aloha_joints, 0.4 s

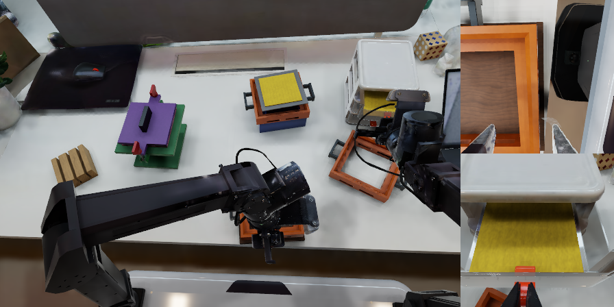R joints 6 80 40 10 10 6, 411 -294 133, 86 -9 -50, -10 -99 0, 7. L joints -63 102 79 -57 1 22, 165 -17 87, 2 -17 -98, -100 -9 0, 37. Camera -11 -9 742, 48 12 -87, 6 -99 -11
[-1.107, 1.781, 1.384, -1.002, 0.021, 0.388, 0.42, 0.102, 1.388, 0.700, 0.182, 0.182, 0.104, 0.08]

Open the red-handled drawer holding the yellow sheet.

[-1.107, 1.781, 1.384, -1.002, 0.021, 0.388, 0.43, 0.163, 1.149, 0.521, 0.100, 0.238, 0.138, 0.00]
